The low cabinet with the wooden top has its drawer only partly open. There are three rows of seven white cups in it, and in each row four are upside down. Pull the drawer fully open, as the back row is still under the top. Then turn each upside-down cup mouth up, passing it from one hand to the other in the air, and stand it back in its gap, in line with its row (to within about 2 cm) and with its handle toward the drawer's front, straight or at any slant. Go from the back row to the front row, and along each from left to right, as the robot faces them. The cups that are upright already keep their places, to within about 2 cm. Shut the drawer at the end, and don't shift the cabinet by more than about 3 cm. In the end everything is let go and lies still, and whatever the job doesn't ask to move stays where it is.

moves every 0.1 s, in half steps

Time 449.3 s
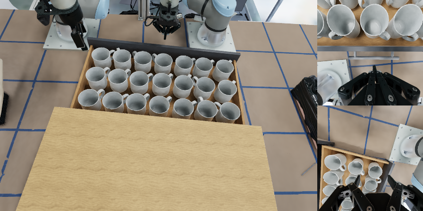C560 R439649402510599508479494598087 L520675443500600500400500506000

L502548498
L502548496
L501538488
L500528482
L499518476
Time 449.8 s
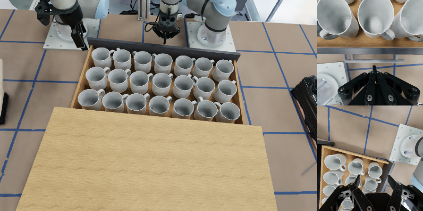C560 R439649402510599508479494598087 L520682442500600500400500507000

L499510472
L498506464
L497502458
L494500452
L494498446
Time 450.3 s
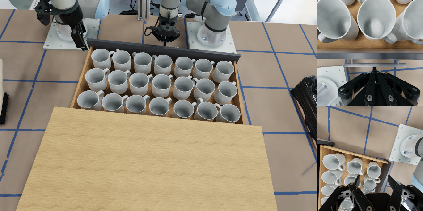C560 R439649402510599508479494598087 L520683438500600501400500507000

L494498446
L494498446
L494498446
L494498446
L496498446
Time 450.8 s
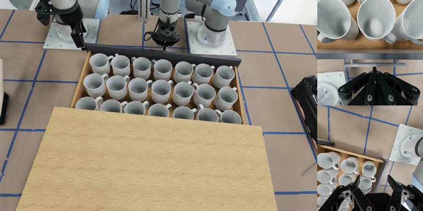C560 R439649402510599508479494598087 L519683431500600501400500507000

L496496446
L495496444
L495496444
L495498444
L495498444
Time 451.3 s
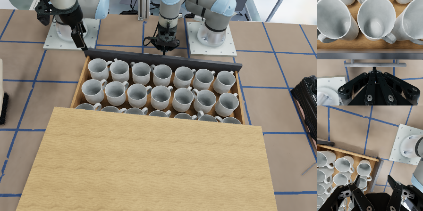C560 R439649402510599508479494598087 L519683422500600501400500507000

L494498446
L494498446
L496498446
L495498444
L495498444
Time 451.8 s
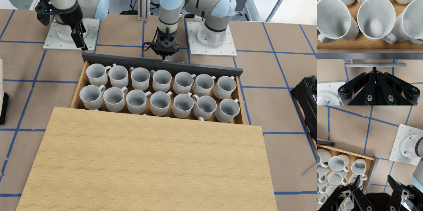C560 R439649402510599508479494598087 L518683416500600501400500507000

L495498444
L495498444
L496498446
L495498444
L495498444
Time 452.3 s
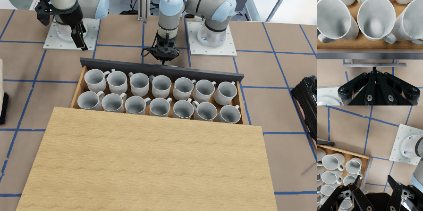C560 R439649402510599508479494598087 L518683408500600501400500507000

L495498444
L496498446
L496498446
L496498446
L495498444
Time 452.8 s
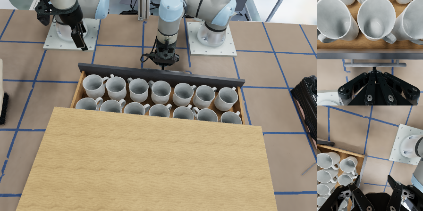C560 R439649402510599508479494598087 L517683400500600501400500507000

L495498444
L495498444
L495498444
L495498444
L495498444
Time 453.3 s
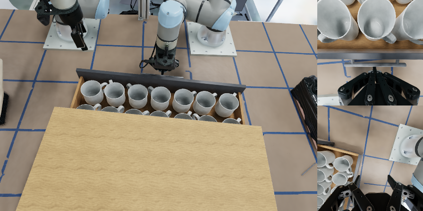C560 R439649402510599508479494598087 L517683393500600501400500507000

L495498444
L495498444
L495498444
L496498446
L496498446
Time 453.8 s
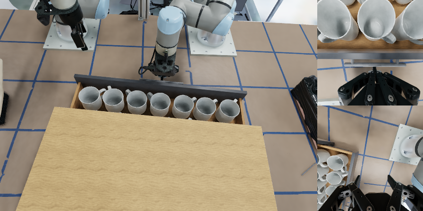C560 R439649402510599508479494598087 L516683385500600501400500507000

L496498446
L496500446
L495500444
L495500444
L498500446
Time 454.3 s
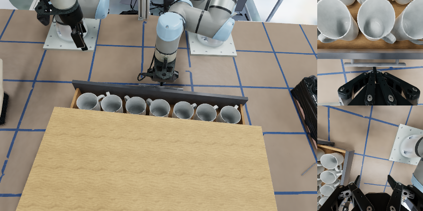C560 R439649402510599508479494598087 L516683379500600501400500507000

L498498446
L498498446
L498498446
L496498446
L496500446
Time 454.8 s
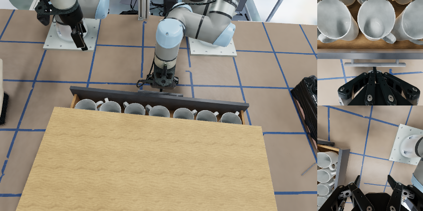C560 R439649402510599508479494598087 L515683371500600501400500507000

L496500446
L496500446
L498500446
L498500446
L498500446
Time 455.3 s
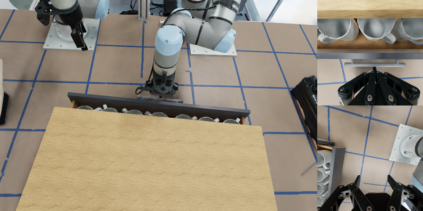C560 R439649402510599508479494598087 L515683363500600501400500507000

L498500446
L498500446
L498500446
L496500448
L496500450
